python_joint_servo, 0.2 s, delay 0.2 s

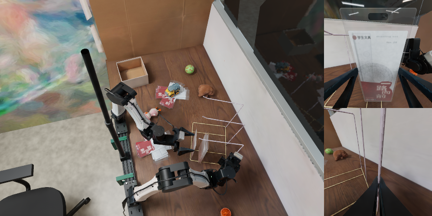R joints -4 126 72 42 -41 -7, 568 -175 149, 78 61 -16, 62 -79 -1, 3. L joints -56 102 46 56 -34 -1, 350 -86 228, 94 -35 0, -35 -94 1, 83. Camera 101 -458 1240, 13 51 -85, 97 -24 0
right.servo_j([-0.066, 2.206, 1.253, 0.736, -0.723, -0.122])
right.gripper.move(0.003)
left.servo_j([-0.980, 1.784, 0.800, 0.981, -0.598, -0.019])
left.gripper.move(0.083)

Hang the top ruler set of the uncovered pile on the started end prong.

right.gripper.move(0.000)
left.servo_j([-0.975, 1.821, 0.800, 0.987, -0.572, -0.015])
left.gripper.move(0.071)
